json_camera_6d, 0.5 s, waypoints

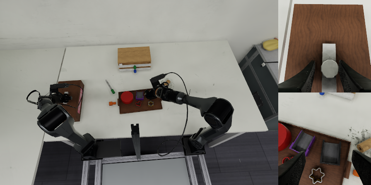R 84 -15 970, -23 -11 97, 90 -39 17, 76. L -474 30 981, -3 -8 100, 100 -8 2, 39. Camera 954, -1 -49 -87
{"right": {"position": [0.084, -0.015, 0.970], "rotation": [-0.360, -0.914, -0.190, 0.904, -0.392, 0.174], "gripper": 0.076}, "left": {"position": [-0.474, 0.030, 0.981], "rotation": [-0.074, -0.994, -0.080, 0.997, -0.076, 0.023], "gripper": 0.039}}

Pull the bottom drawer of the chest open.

{"right": {"position": [0.051, -0.052, 1.006], "rotation": [-0.266, -0.934, -0.237, 0.943, -0.304, 0.139], "gripper": 0.066}, "left": {"position": [-0.461, 0.019, 0.942], "rotation": [-0.078, -0.994, -0.080, 0.996, -0.080, 0.026], "gripper": 0.046}}
